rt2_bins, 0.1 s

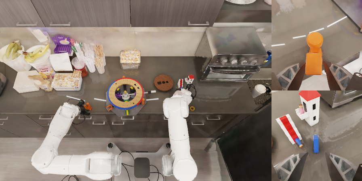R 579 -371 65, 58 -34 -73, -51 -86 0, 32. L 439 417 24, 45 -20 -87, -42 -91 -1, 31. Camera -111 26 1234, 51 1 -86, 1 -100 -1

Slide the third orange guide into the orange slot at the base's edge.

0 128 128 128 128 128 128 152 128 128 128 128 128 128 255
